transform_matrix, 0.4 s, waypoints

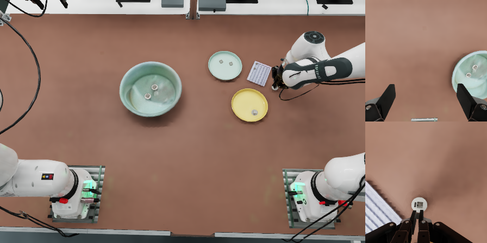R 495 -424 47, 0 0 -100, -91 -41 0, 10. L 612 523 417, 3 -5 -100, 1 -100 5, 89. Camera -55 37 1038, 33 1 -94, 1 -100 -1
right matrix: 0.413 -0.911 -0.003 0.495 -0.911 -0.413 -0.004 -0.424 0.003 0.005 -1.000 0.047; gripper: 0.010
left matrix: 1.000 0.007 0.027 0.612 0.008 -0.999 -0.048 0.523 0.027 0.048 -0.998 0.417; gripper: 0.089

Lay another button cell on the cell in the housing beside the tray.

right matrix: 0.424 -0.905 -0.005 0.498 -0.906 -0.424 0.001 -0.435 -0.003 0.004 -1.000 0.036; gripper: 0.000
